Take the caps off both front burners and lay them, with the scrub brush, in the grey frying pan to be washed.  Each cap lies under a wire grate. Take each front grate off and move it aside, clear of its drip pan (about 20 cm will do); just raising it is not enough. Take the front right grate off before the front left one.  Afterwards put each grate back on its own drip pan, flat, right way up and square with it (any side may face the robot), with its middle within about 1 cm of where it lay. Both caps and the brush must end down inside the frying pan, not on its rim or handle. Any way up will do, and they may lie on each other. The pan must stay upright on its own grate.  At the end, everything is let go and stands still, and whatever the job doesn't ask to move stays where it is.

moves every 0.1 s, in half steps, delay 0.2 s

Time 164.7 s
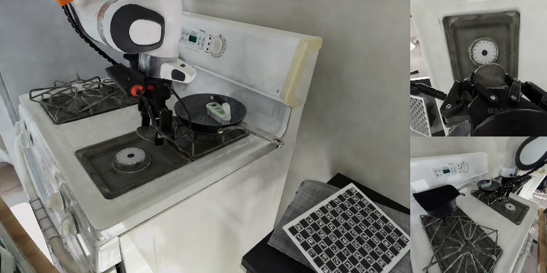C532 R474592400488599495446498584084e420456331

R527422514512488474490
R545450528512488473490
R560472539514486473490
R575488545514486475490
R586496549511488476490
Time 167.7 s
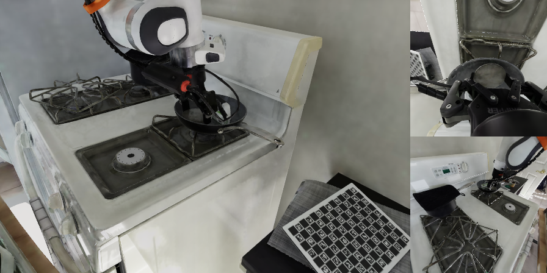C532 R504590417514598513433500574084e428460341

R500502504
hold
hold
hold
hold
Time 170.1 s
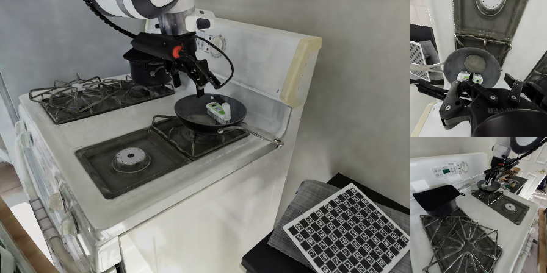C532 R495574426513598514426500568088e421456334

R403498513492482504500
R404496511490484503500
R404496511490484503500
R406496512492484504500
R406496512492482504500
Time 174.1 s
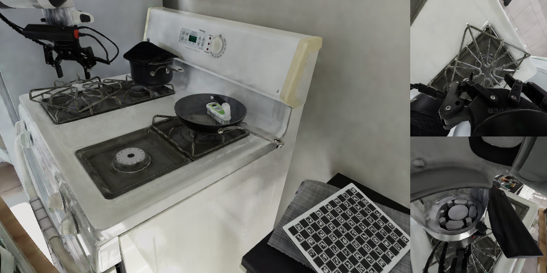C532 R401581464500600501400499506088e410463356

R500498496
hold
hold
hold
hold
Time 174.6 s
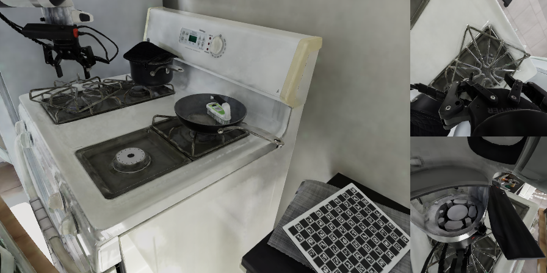C532 R401581464500600500400500507088e410464356

hold
R499510502
R499518502
R499528504
R499532504
R498530506
R498526510
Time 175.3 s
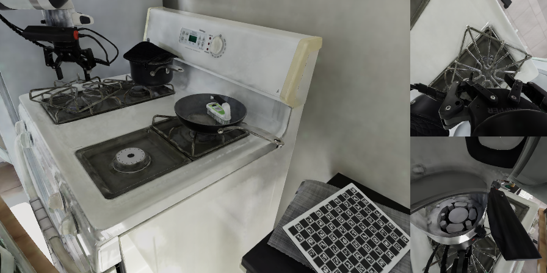C532 R401584463500600498400501507088e410464357

R498522510
R500520511506500500500
R500516511506500500500
R499516508506500500500
R499516508506500500500
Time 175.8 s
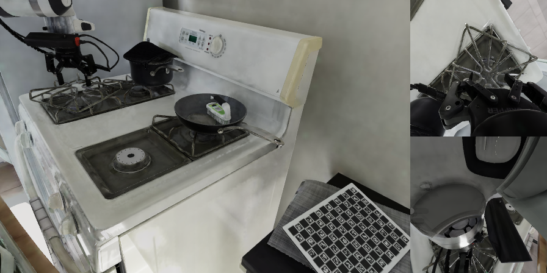C532 R401588463500600497400501507088e411466359

R500514506
R500512506
R500508504
R500506504
R500504504
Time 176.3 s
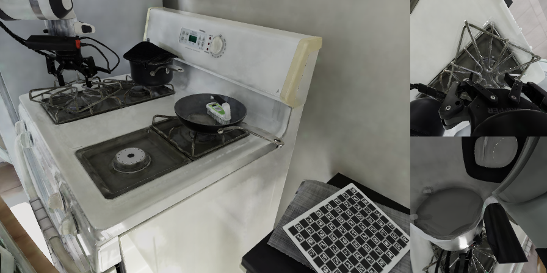C532 R401589463501600497400501506088e411466360

R500504504
R501504503
hold
hold
hold
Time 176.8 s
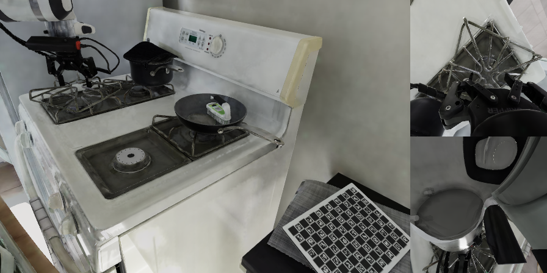C532 R401590464500600499400500506088e411466360

R501498496
R501496498
R501496498
R501496498
R501496498500500500462
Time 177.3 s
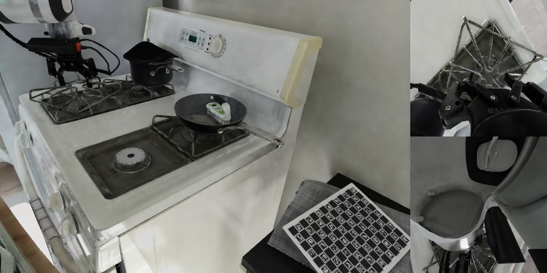C532 R401591464500600500400500507088e411466360

R501496498500500500462
R499496497500500500465
R499496497500500500475
R499498497499500502482
R499498497499500502482
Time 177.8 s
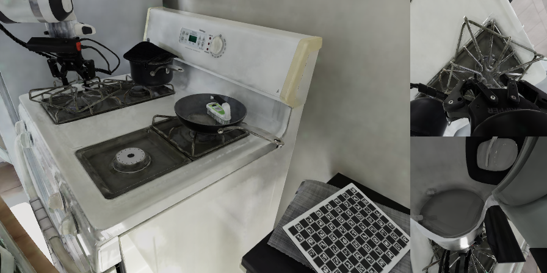C532 R401590464500600500400500507068e411466360

R499498497499500502482
R499498497
R499498497
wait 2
R499484497
R499470497
R513456483499502502490
R527442467500504500490
R546446447500506500490
R558456430500508500490
R566468420500510500490
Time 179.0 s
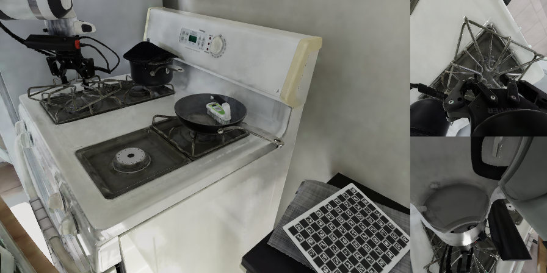C532 R403587461500600500400500510068e410464356

R567478418500510500490
R565480422502510501490
R561480427504510500490
R563480429504510500490
R562480431506510500490
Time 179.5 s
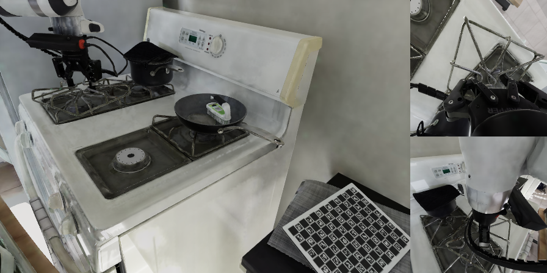C532 R415585445500600497402500519068e410458345

R561480433506510500490
R563478434507510498490
R563478434507508498490
R563478434507508498490
R562478436507508498490
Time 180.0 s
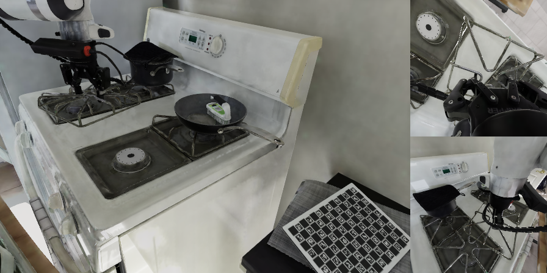C532 R426585430500600496404501528068e410455334

R564478436507510498490
R564478436509510499490
R565478439509510499490
R565476439507510498490
R567476440507510498490
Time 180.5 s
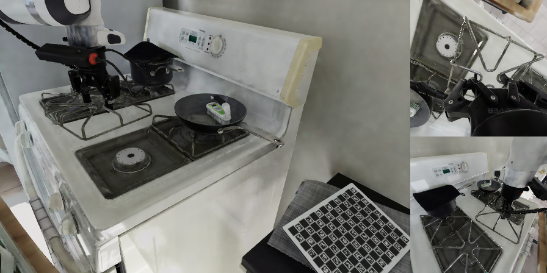C532 R437586416499600497407500536068e408453324

R567476440508508496490
R570476439508508496490
R570476439508508496490
R572476437506508496490
R576478439507510494490
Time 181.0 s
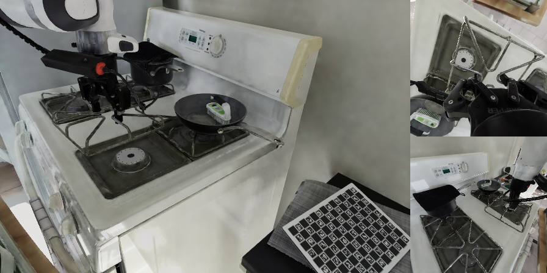C532 R448585401497600497410499544068e406453315

R576480441505512493490
R562482459505508493490
R555496473503502491490
R551508485503498491490
R548516490503496491490
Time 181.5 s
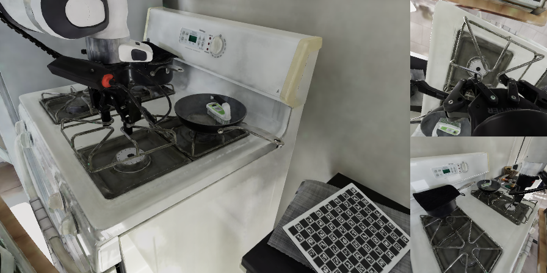C532 R456586390496600499415497553068e404453310

R544512495503494493490
R542514503501494492490
R539514510500494494490
R537514514500494494490
R537514516500494494490
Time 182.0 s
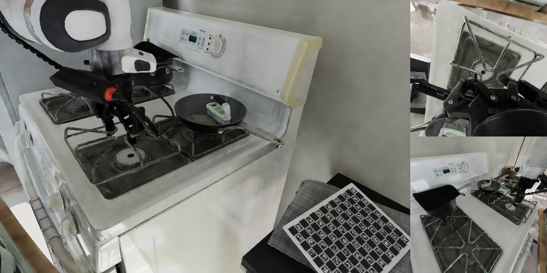C532 R458590387497600500415498553068e405453310

R535512515500494494490
R535506515500494494490
R535506515500494494490
R535506515500494494490
R535502515501494492490
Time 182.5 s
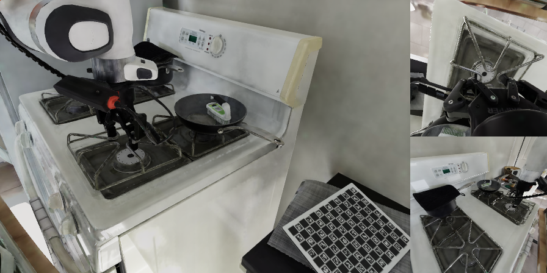C532 R459594387497600499415498553068e408453314

R535498515502494494490
R533494514502494494490
R533492514502494494490
R530490516502494494490
R530490516502494494490
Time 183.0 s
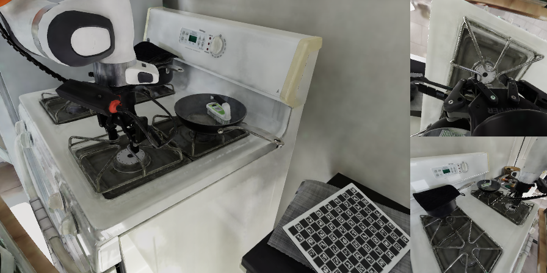C532 R459596387497600499415498553068e409453316

R529490513500494494490
R522494510
R514496507
R505500504
hold
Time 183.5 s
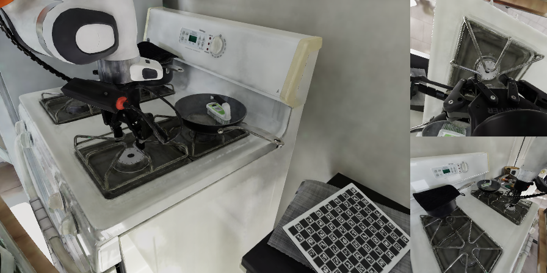C532 R463594388500600500414500551068e409453316

hold
hold
hold
hold
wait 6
R498506499
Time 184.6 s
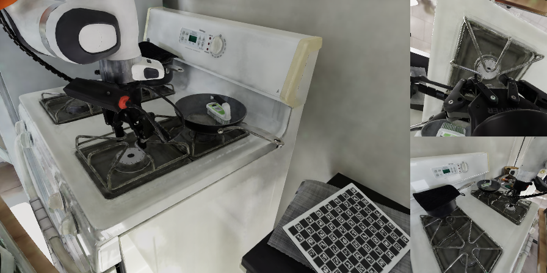C532 R463595389500600500413500550068e410453318

R498514499
R500520500
R500526500
R499528502
R499528502
R499528502
R499522502
R499516502
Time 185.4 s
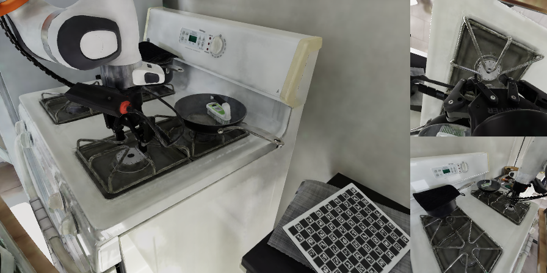C532 R464598389500600500413500550068e411453320

R498512499500502500514
R498512499500502500505
R498512499499502502505
R500510500
R497508501
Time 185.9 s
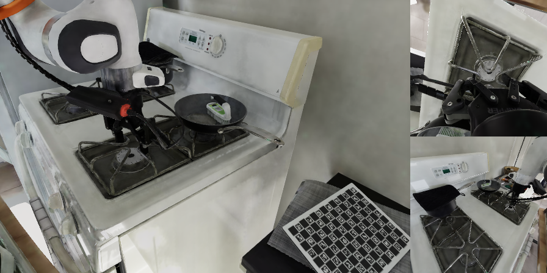C532 R464599389501600500414501550072e412453321

R496506500
R496504500
R497502501
hold
hold
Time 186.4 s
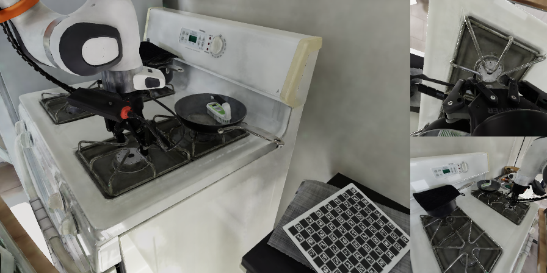C532 R464600389500600500414501550072e413453322

hold
R496502500
R496504499
R496506499
R498506499
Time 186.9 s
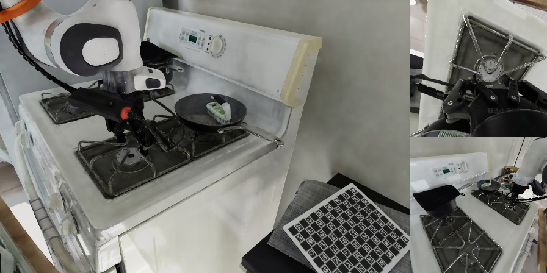C532 R464600389500600500414500551072e413453323

R497506501
R499504502
R499502502503500499516
R499502502503500499516
R497500501503500499513
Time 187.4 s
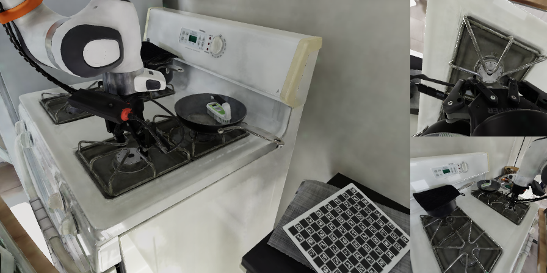C532 R464601389500600499414500551075e414454323

hold
hold
R497502497
R497502497
hold
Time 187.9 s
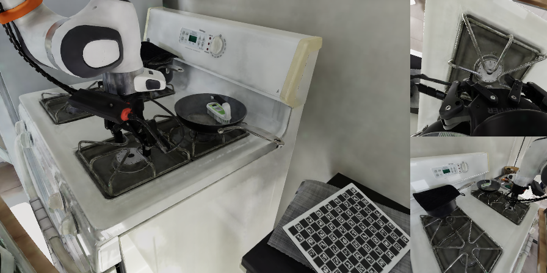C532 R464601389500600500414500551088e414454323

hold
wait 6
R500486500
R500474500
R499452497
R498436495
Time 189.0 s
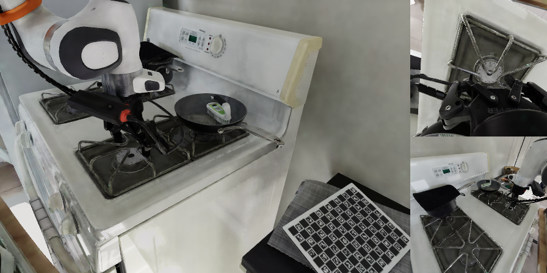C532 R464601389500600501414500551088e413453322

R488422504
R478416518
R463434537
R448456553496498500500
R438478562495498502500
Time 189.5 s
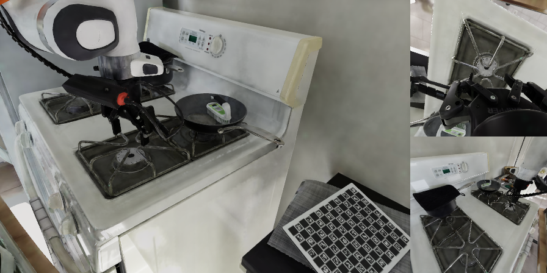C532 R462590392501600502414499551088e408453316

R437492566493498502500
R441496568492500504500
R442500570492500504500
R443504573492500504500
R442506575490500503500
